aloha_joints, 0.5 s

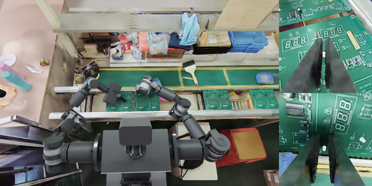R joints 160 -109 20 50 55 -94 58, 442 -81 122, 9 1 -100, -10 100 1, 10. L joints -122 -86 131 -80 -69 83 66, 380 84 125, -24 -70 -67, -95 32 1, 3. Camera -28 -3 1302, 37 -3 -93, -2 -100 2
[-2.137, -1.497, 2.289, -1.395, -1.197, 1.450, 1.152, 0.03, 2.797, -1.897, 0.342, 0.870, 0.955, -1.634, 1.004, 0.12]

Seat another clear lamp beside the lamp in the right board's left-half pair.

[-2.139, -1.495, 2.287, -1.400, -1.200, 1.454, 1.147, 0.21, 2.802, -1.900, 0.344, 0.869, 0.958, -1.638, 1.005, 0.12]
